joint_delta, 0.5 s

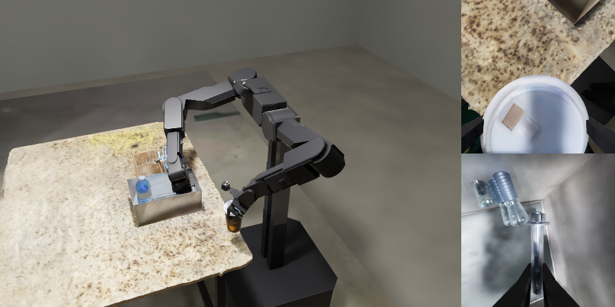R joints -78 -2 117 -69 82 -11 -82, 476 39 59, -30 -27 -91, -95 18 26, 12. L joints -1 -102 -41 127 69 -3 -20, 355 339 160, 34 -35 -87, -69 -72 1, 75. Torso joints 20. Base. Camera 758 1509 1290, -26 -78 -56, -95 32 0

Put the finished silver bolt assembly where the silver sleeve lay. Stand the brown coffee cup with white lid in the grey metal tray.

R377509491445391503459488 L584348523536636410509459 B500500500
